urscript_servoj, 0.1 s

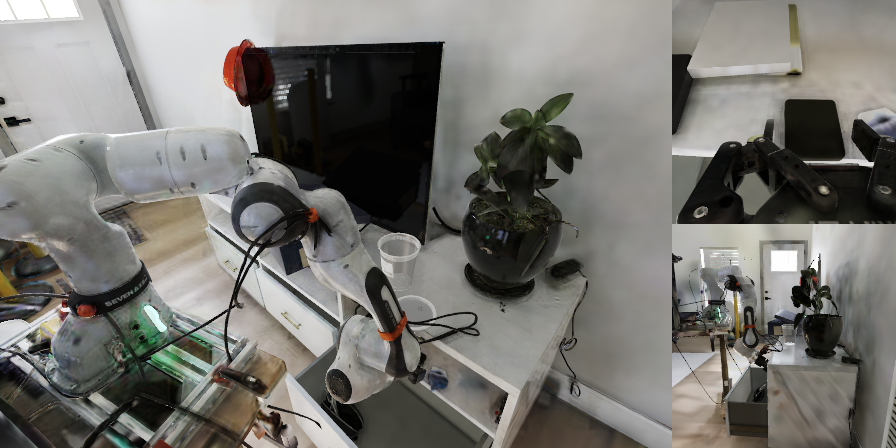R joints -55 88 -4 -81 132 130 13, 398 -463 329, 79 -22 -57, -26 -97 1, 77. Camera -203 -629 1168, 73 45 -52, 48 -88 -9
servoj([-0.9580, 1.5306, -0.0674, -1.4121, 2.3013, 2.2698, 0.2349])
rq_move(32)

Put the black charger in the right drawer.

servoj([-0.9483, 1.5864, -0.0667, -1.3298, 2.2943, 2.2945, 0.2749])
rq_move(35)
